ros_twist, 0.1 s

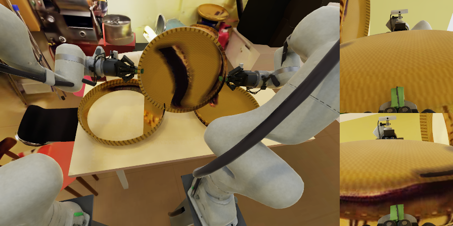R 426 -450 255, 20 98 -6, -18 -2 -98, 0. L 516 -63 257, -16 -99 -3, 16 -6 99, 0. Camera -107 -3 713, 60 -23 -77, -23 -97 11

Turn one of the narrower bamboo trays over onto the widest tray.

right_twist: {linear: {x: 0.000, y: 0.000, z: 0.000}, angular: {x: 0.24, y: 1.33, z: 0.03}}
right_gripper: {position: 0.000}
left_twist: {linear: {x: 0.002, y: 0.004, z: -0.004}, angular: {x: 0.24, y: 1.33, z: 0.00}}
left_gripper: {position: 0.000}
